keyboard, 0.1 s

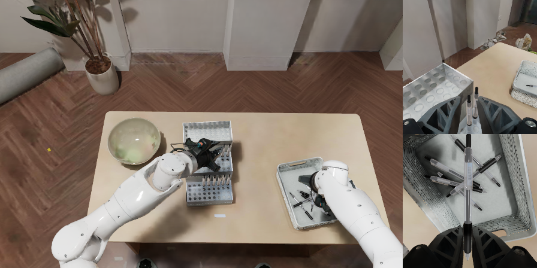R 427 1146 445, 14 94 31, -97 7 23, 9. L 60 1019 534, 63 49 61, 68 2 -73, 16. Camera 1300, 0 87 50, 100 0 0

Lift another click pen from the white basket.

R> x9 L> d1 r1 x1
